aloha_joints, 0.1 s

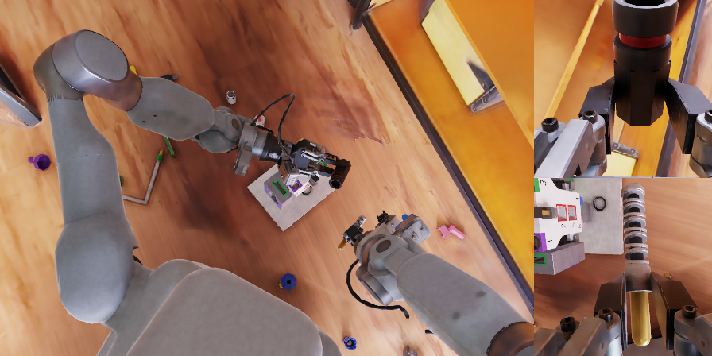R joints 93 76 -136 142 -154 0 10, 280 -119 426, 17 19 -97, -35 -91 -24, 18. L joints -32 -49 118 -101 -1 -28 -41, 415 -38 411, 22 -97 -13, -51 1 -86, 31. Camera 122 3 1427, 19 10 -98, 46 -89 0
[-0.552, -0.857, 2.058, -1.761, -0.012, -0.483, -0.707, 0.30, 1.621, 1.324, -2.370, 2.474, -2.695, 0.003, 0.169, 0.17]

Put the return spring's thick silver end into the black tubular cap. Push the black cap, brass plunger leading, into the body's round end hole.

[-0.553, -0.857, 2.057, -1.762, -0.010, -0.482, -0.708, 0.00, 1.648, 1.303, -2.322, 2.450, -2.694, -0.046, 0.204, 0.00]
